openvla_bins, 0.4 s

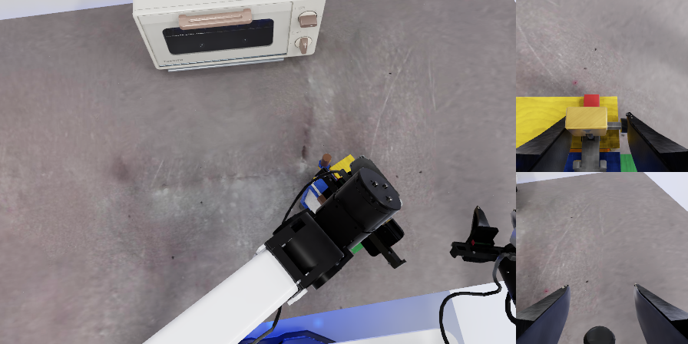R 361 66 585, 10 -65 76, 99 11 -3, 52. L 187 54 614, 58 -13 81, 57 77 -28, 43. Camera 764, 0 -34 -94

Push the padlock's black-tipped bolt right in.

128 128 128 128 128 128 150 127 127 129 128 128 129 91
